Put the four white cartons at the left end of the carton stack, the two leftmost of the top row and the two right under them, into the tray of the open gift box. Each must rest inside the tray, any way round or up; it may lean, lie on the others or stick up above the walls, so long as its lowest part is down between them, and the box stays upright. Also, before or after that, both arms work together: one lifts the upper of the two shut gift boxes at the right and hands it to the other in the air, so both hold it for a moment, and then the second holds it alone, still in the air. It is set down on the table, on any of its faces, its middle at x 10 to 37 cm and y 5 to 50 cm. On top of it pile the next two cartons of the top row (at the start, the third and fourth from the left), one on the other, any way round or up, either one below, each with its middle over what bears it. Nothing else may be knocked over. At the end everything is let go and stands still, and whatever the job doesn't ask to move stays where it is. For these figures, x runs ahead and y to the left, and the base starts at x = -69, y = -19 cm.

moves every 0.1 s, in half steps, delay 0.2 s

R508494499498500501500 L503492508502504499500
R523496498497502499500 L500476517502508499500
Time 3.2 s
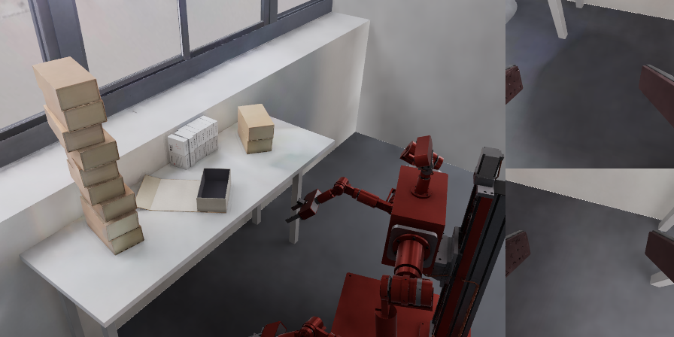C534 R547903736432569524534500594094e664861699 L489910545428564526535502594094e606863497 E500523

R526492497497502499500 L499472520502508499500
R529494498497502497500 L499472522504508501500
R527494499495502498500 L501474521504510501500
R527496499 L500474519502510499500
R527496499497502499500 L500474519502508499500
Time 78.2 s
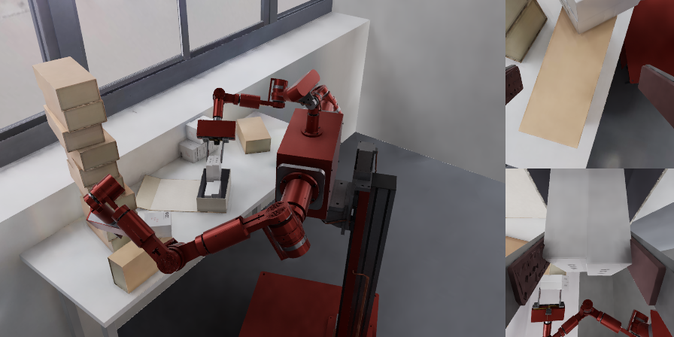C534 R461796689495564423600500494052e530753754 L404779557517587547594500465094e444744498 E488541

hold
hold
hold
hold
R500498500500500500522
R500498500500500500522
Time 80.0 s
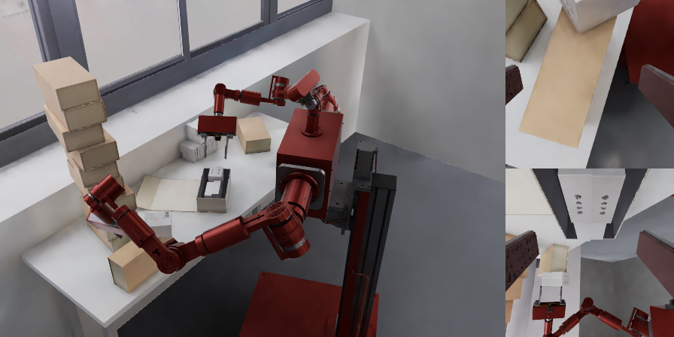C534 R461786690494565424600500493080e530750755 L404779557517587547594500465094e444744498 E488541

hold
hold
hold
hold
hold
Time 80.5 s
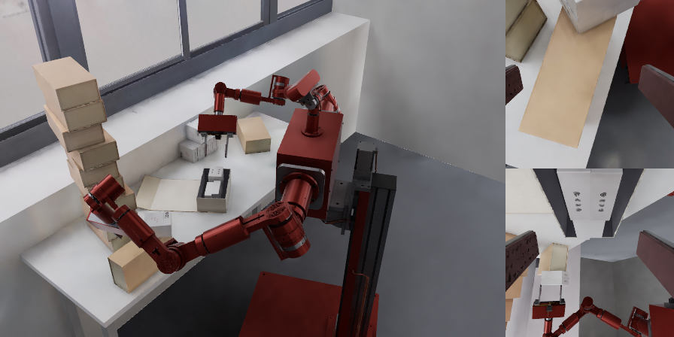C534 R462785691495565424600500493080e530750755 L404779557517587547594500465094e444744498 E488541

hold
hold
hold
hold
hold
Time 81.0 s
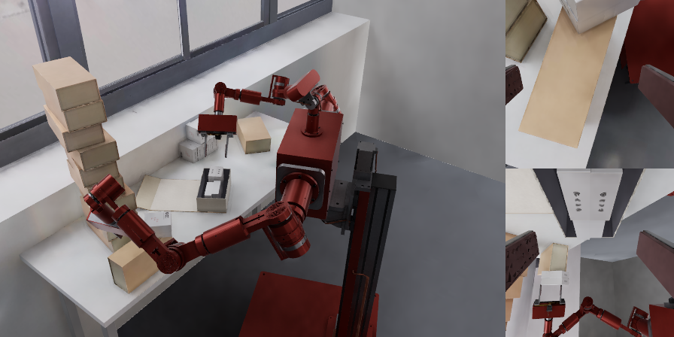C534 R462785691495565424600500493080e530750755 L404779557517587547594500465094e444744498 E488541

hold
hold
hold
hold
hold
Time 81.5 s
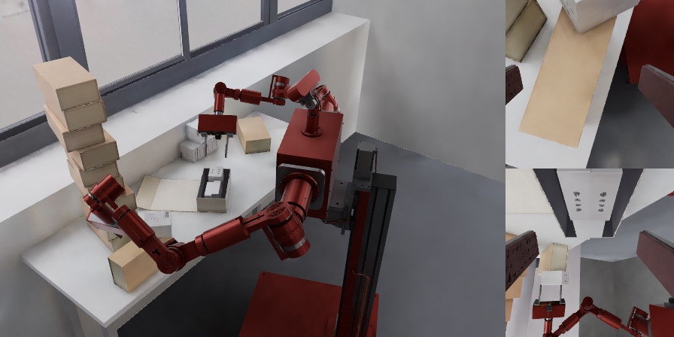C534 R462785691495565424600500493080e530750755 L404779557517587547594500465094e444744498 E488541

done
